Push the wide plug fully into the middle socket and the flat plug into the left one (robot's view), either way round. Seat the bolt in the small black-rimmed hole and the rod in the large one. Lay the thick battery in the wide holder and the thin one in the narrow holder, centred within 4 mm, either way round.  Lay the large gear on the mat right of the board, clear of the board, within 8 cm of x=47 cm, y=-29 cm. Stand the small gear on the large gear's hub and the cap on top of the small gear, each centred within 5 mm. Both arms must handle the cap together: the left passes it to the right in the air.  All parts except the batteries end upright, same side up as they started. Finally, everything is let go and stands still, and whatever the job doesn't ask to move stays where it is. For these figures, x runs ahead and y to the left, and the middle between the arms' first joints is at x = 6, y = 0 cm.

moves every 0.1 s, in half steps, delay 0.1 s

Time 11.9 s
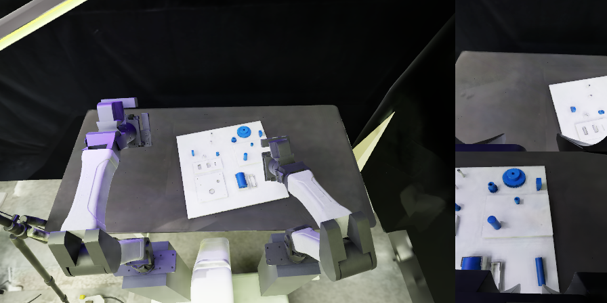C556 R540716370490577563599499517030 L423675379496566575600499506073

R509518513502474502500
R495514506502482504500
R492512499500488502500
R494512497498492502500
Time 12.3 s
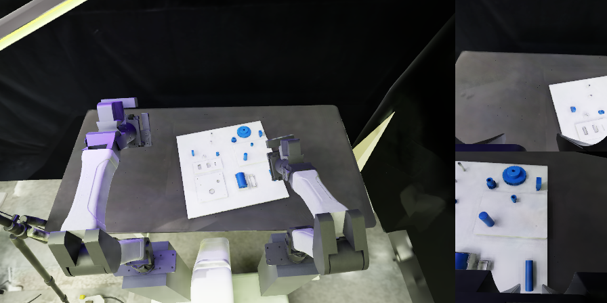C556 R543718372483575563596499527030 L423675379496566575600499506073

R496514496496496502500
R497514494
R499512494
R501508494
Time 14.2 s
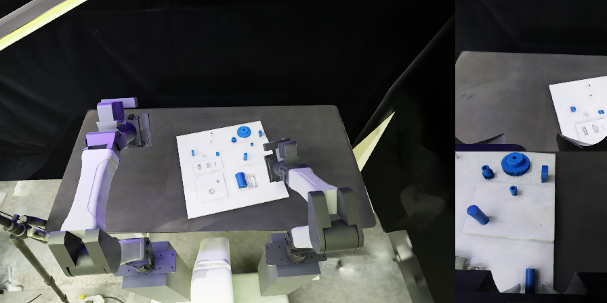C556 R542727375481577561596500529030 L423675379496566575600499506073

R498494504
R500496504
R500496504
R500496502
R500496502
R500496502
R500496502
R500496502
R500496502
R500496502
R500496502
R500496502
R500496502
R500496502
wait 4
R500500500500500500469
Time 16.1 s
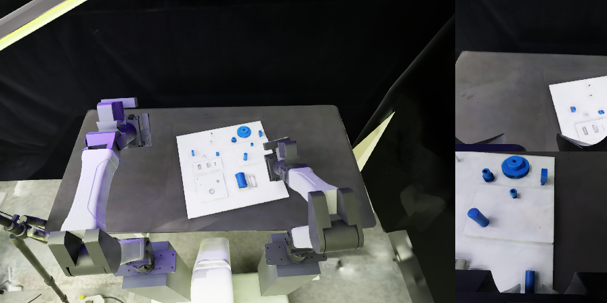C556 R542727375481576562596500529030 L423675379496566575600499506073

R500500500500500500469
R500502500500500500484
R500500500500500500489
R500500500500500500489
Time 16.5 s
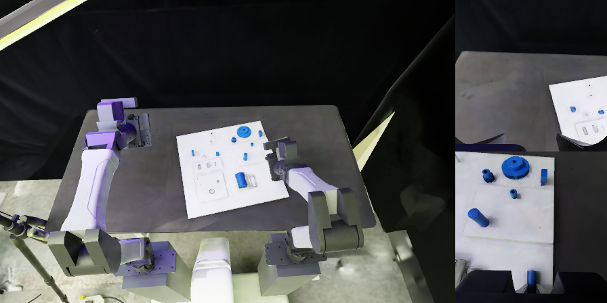C556 R542726376481576562596500529011 L423675379496566575600499506073

R500500500500500500489
R500492500502500500490
R500484500504500500490
R500474500508500501490
R500468500510500501490
R481462490500502500490
R462460480490504499490
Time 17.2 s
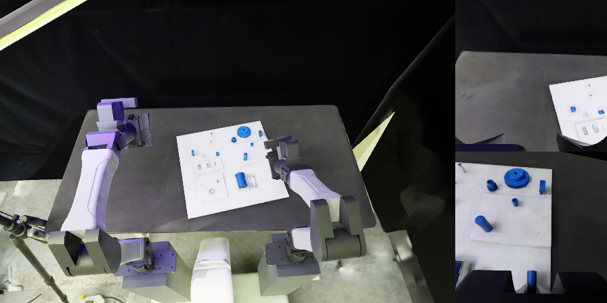C556 R541722376481573566596499529011 L423675379496566575600499506073

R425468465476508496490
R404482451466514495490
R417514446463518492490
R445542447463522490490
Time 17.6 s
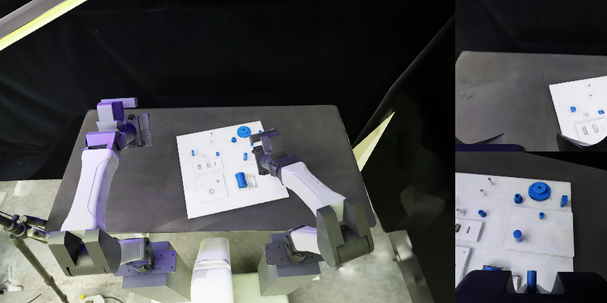C556 R525712374478575562595502532005 L423675379496566575600499506073

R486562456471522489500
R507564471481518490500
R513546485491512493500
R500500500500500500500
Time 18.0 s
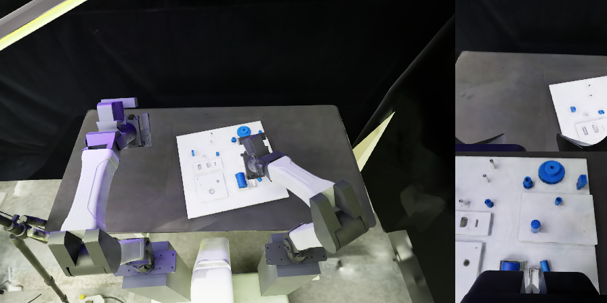C556 R520718369484583554597502525000 L423675379496566575600499506073

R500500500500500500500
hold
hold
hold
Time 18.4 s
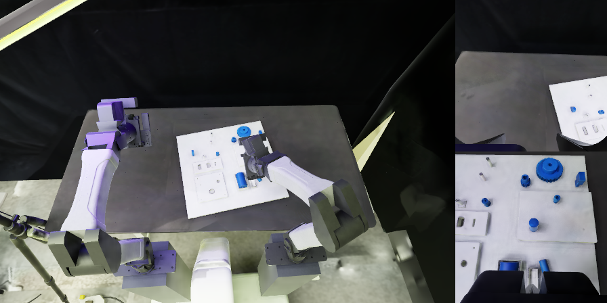C556 R520718369485583554597502524000 L423675379496566575600499506073

R506502499502494500514
R514504499504488500507
R520506500506482501509
R526512497508476501500
R527518495506474501512
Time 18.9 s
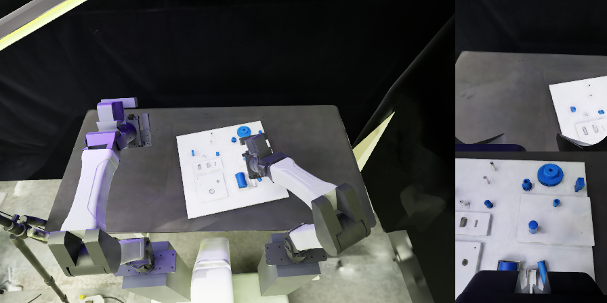C556 R522717370482581556596502527007 L423675379496566575600499506073

R525518494508470501500
R520516496508470501509
R520514498510468501505
R516514498510470501508
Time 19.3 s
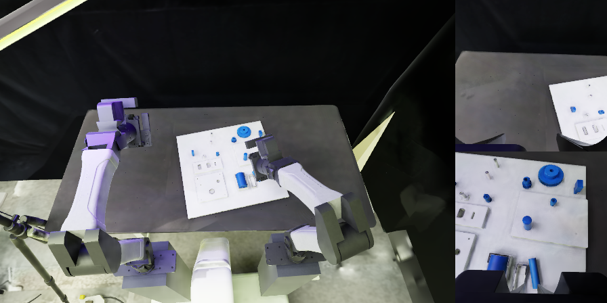C556 R526718370476579557593502537019 L423675379496566575600499506073

R516514498508472501500
R507512495506478501500
R502512496504484500500
R499512494502488500500
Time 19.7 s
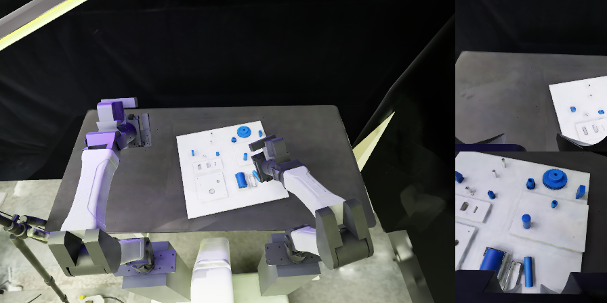C556 R529718370470577557589501546025 L423675379496566575600499506073

R501512494500492498500
R503514494
R503514492
R503512494
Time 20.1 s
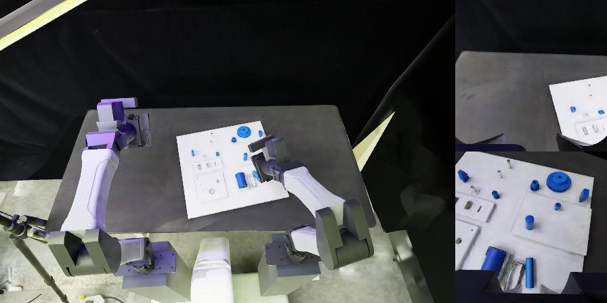C556 R529718370468576557587500549025 L423675379496566575600499506073

R502508496
hold
hold
hold
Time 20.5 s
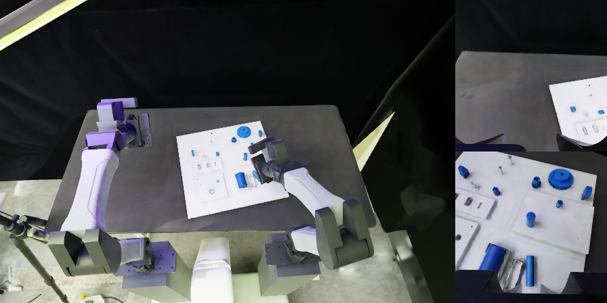C556 R529719369468576556587500550025 L423675379496566575600499506073

hold
hold
R498512504
R495520510500498500500
R493530515
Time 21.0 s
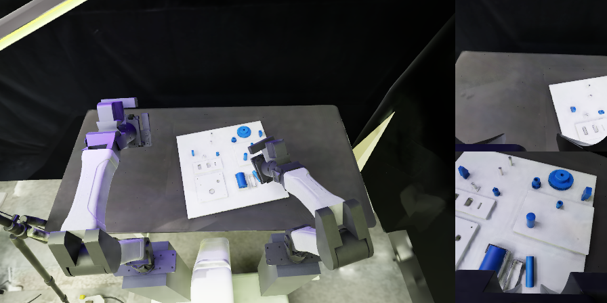C556 R529720370468576556587500550025 L423675379496566575600499506073

R490536517498496502500
R488532521
R488526523
R490514519
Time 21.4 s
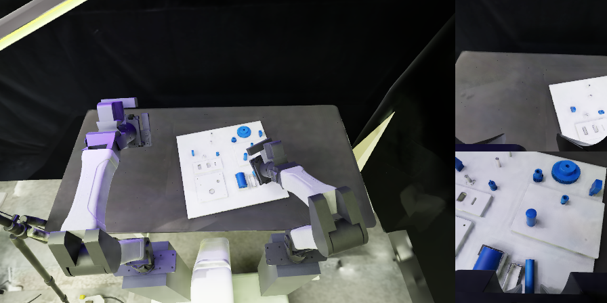C556 R528726371467577554586501551025 L423675379496566575600499506073

R493504513
R495500508
R496500504
hold
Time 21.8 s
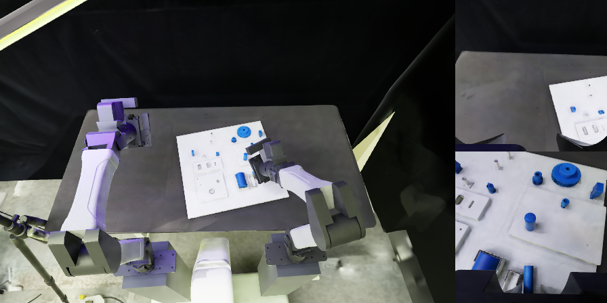C556 R527726373466576555586501551025 L423675379496566575600499506073

hold
R498504500
hold
hold
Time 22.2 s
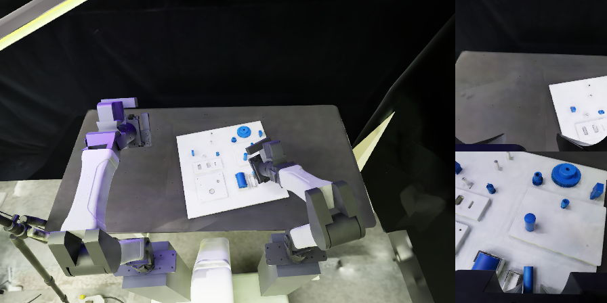C556 R527727373466576555586501551025 L423675379496566575600499506073

hold
hold
hold
R500498500502500500474
R500498500502498500474
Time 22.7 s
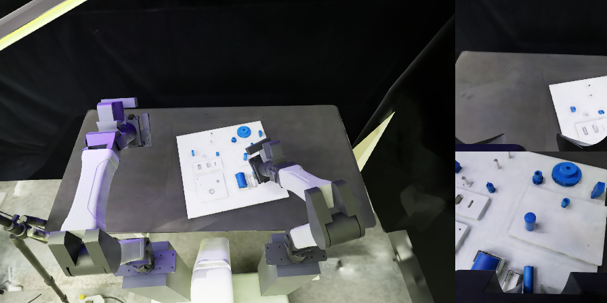C556 R527727373466576555586501551012 L423675379496566575600499506073

R500500500500500500487
R500500500500500500489
R500500498500500500489
R502500500500500500489
R500492500502500500490
R500484500504500500490
R500472500508500501490
R502460500512500503490
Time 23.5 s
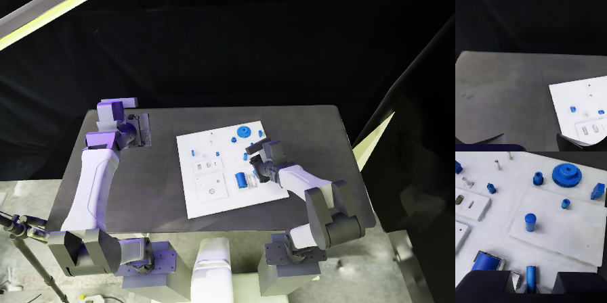C556 R527726374466576556586501551011 L423675379496566575600499506073

R499446494506506501490
R497440486496510498490
R494438479488516495490
R492432483486522495490
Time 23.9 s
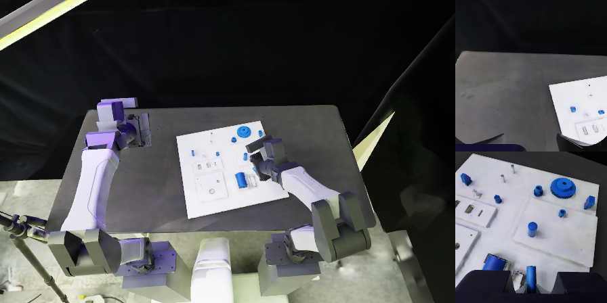C556 R525718373466574558586500551011 L423675379496566575600499506073

R492452475482532494490
R495474467477540492490
R499504464475542492490
R501520466475540492490
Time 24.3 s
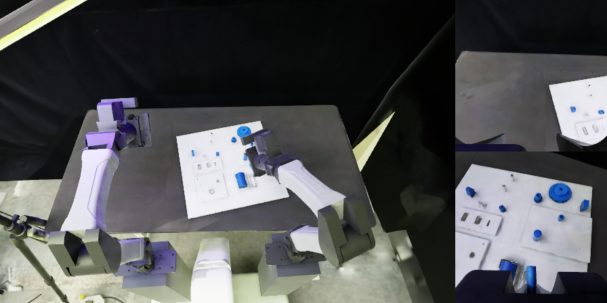C556 R522711371472577557591501542011 L423675379496566575600499506073

R504540474479538492490
R502548480483534492490
R503544490490526495490
R505544494496518496490
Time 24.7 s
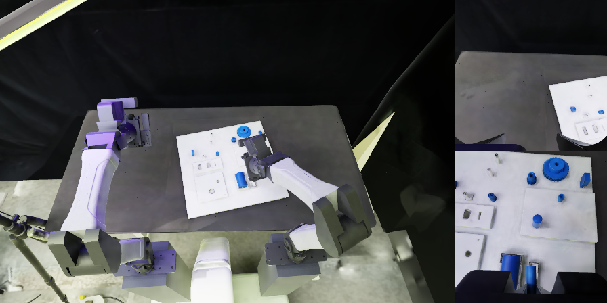C556 R521718367483584552596502529011 L423675379496566575600499506073

R506528499500512498490
R502512504502508498490
R499498510504506500490
R497496510504506500490
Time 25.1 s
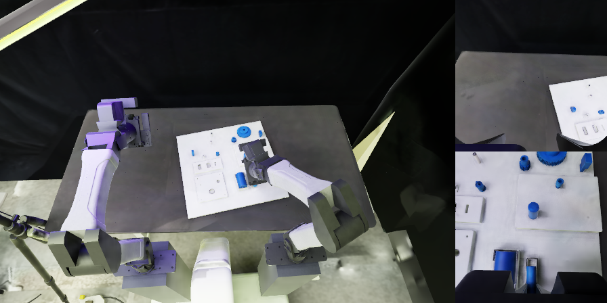C556 R522722365486585550597501525011 L423675379496566575600499506073

R499498506
R499498506
R500498504
hold
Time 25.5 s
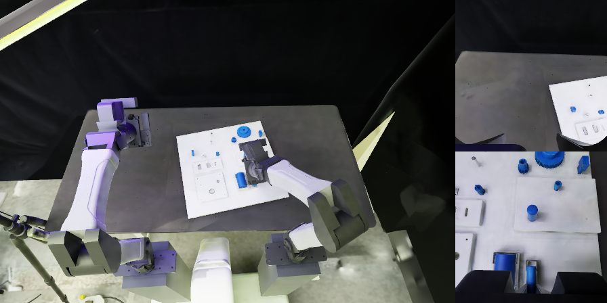C556 R521722366487585551597501523011 L423675379496566575600499506073

R500496502
R500496502
R498496502
R498496502
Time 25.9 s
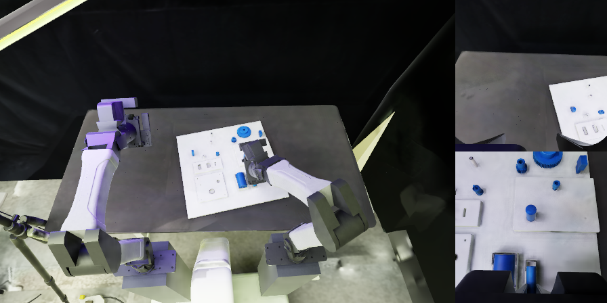C556 R521722366488585552598500522011 L423675379496566575600499506073

R498496502
R498496502
R498496502
R498496502
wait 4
R500510498
R500520500
R500522504
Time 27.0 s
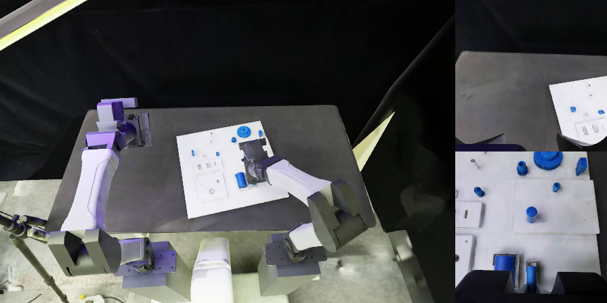C556 R521722367488584552598501522011 L423675379496566575600499506073

R499526506
R502522502504500500490
R504518500510500503490
R504514500514500503490
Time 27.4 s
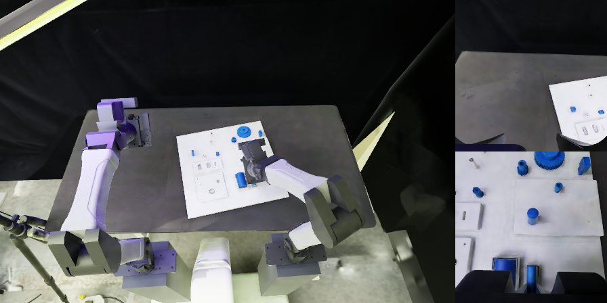C556 R521724368488584552598501522011 L423675379496566575600499506073

R502508502516500504490
R500498504518500504490
R502498502518500506490
R502498500516500506490
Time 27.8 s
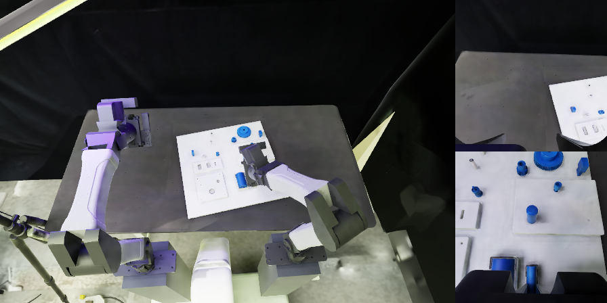C556 R521725367487581557598500522011 L423675379496566575600499506073

R502498498514500505490
R502500498510500503490
R502502498508500501490
R504504498
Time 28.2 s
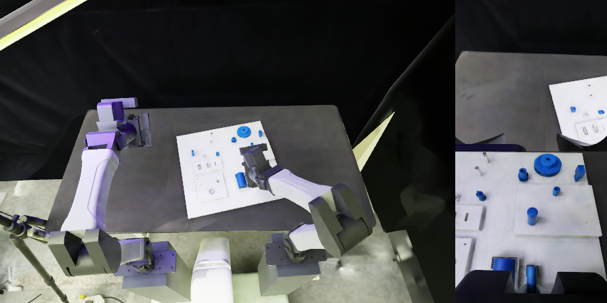C556 R521725367485578561597501522011 L423675379496566575600499506073

R504504498
R502502498
hold
hold
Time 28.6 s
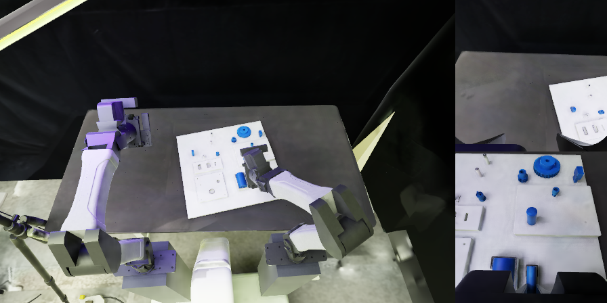C556 R521725367485576563598501522011 L423675379496566575600499506073

hold
hold
hold
R502502498498500500514
R502502498498500500514
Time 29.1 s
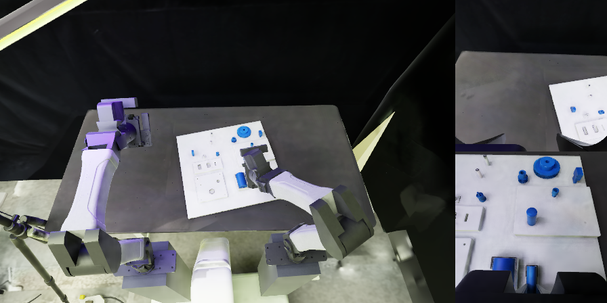C556 R521725367485576563598501522011 L423675379496566575600499506073

R502502498498500500514
hold
hold
hold
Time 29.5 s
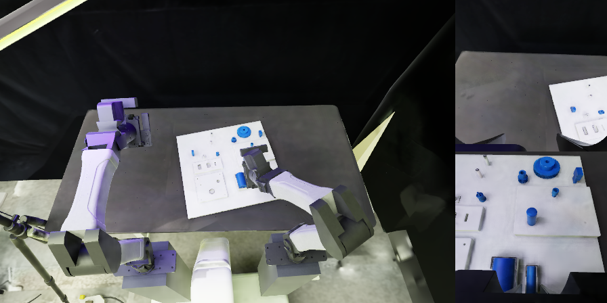C556 R521725367485576563598501522025 L423675379496566575600499506073

hold
R501484488
R504468478
R506442476498500500514
R504422480498500500514
R496424526500498500519
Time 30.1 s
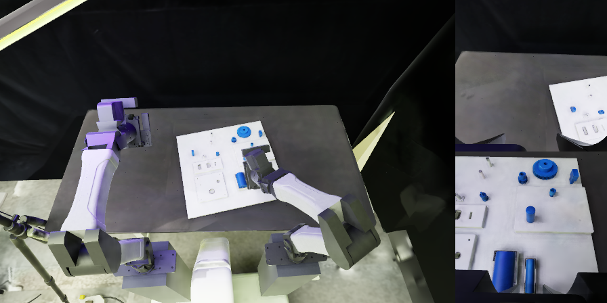C556 R522720365485576563597501522037 L423675379496566575600499506073

R492436568500498500510
R487458611498496498506
R486472641496494496500
R479482659500490498500
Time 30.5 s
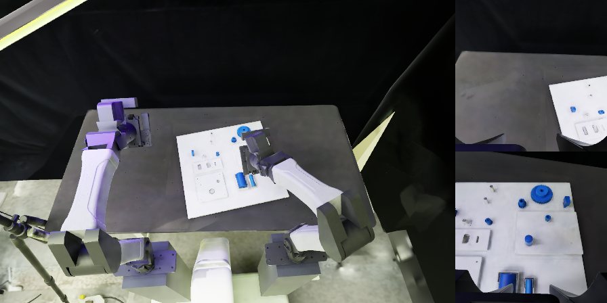C556 R521710377485575564598501521051 L423675379496566575600499506073

R474486668504486500500
R472506668506486503500
R470524670508486503500
R473534656508486503500
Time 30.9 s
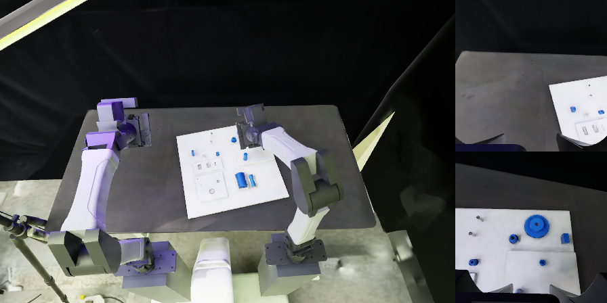C556 R518711403485576563597500523051 L423675379496566575600499506073

R475534640508488503500
R480522609508490503500
R484510583510492503500
R489502549508494501500
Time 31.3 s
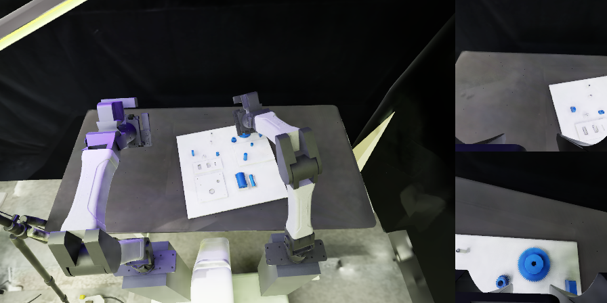C556 R515717423482576563596501527051 L423675379496566575600499506073

R493500531506496501500
R496500522
R496502518
R496504518
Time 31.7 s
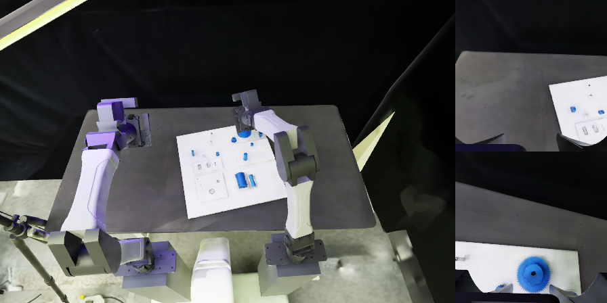C556 R515717425481574564596500528051 L423675379496566575600499506073

R496504518
R498504516
R499502510
R501498506
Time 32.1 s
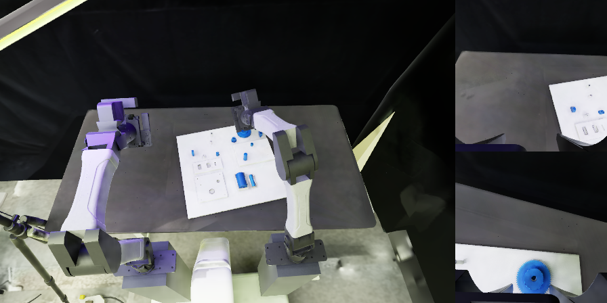C556 R514718427480574564596500529051 L423675379496566575600499506073

hold
hold
hold
hold
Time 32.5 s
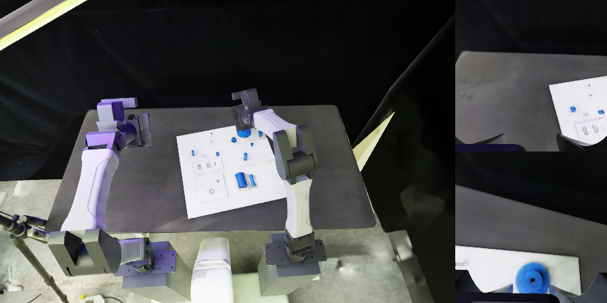C556 R514717428480573565596500529051 L423675379496566575600499506073

R500504498
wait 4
R500516504
R499530508
R499542512
R501544514
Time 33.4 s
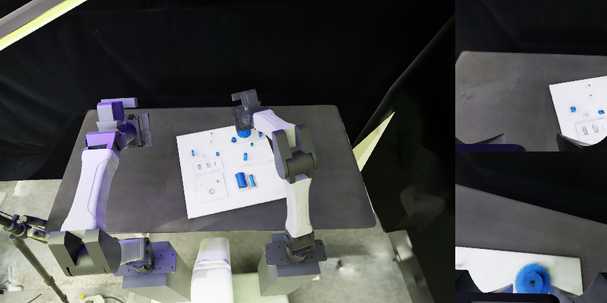C556 R514720429480573565596500529051 L423675379496566575600499506073

R501528510
R501512506
hold
R500496502
